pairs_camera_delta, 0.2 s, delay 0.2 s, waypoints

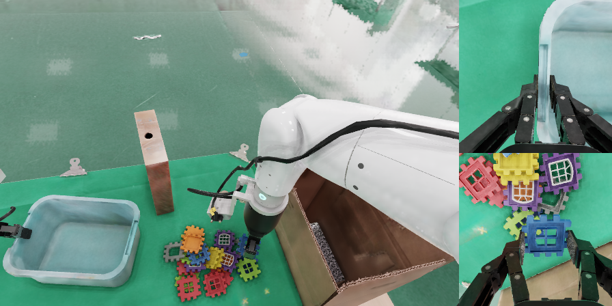R 51 230 683, -8 63 77, 27 -73 63, 50. L -468 183 621, -2 37 93, 100 4 0, 13. Camera 745, 10 -63 -77

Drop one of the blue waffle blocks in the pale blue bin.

R: position x=-4 y=-16 z=-18 rotation rx=+0.0 ry=+0.1 rz=+0.1 grip=-9 | L: position x=+0 y=+1 z=+0 rotation rx=-0.4 ry=+0.1 rz=-0.2 grip=-10
